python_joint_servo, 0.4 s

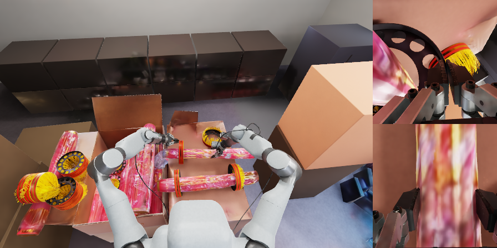R joints -128 -59 64 66 71 2 -56, 597 -155 809, 6 46 -89, 100 0 7, 55. L joints 128 64 -61 -68 104 20 -33, 674 74 855, 31 -70 -64, 91 2 41, 4. Camera -52 35 1901, 65 -1 -76, -1 -100 1
right.servo_j([-2.231, -1.033, 1.120, 1.158, 1.240, 0.027, -0.982])
right.gripper.move(0.055)
left.servo_j([2.243, 1.108, -1.072, -1.192, 1.814, 0.357, -0.579])
left.gripper.move(0.004)

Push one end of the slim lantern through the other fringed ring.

right.servo_j([-2.264, -1.041, 1.116, 1.152, 1.234, 0.035, -0.955])
right.gripper.move(0.080)
left.servo_j([2.260, 1.108, -1.068, -1.194, 1.818, 0.360, -0.559])
left.gripper.move(0.042)
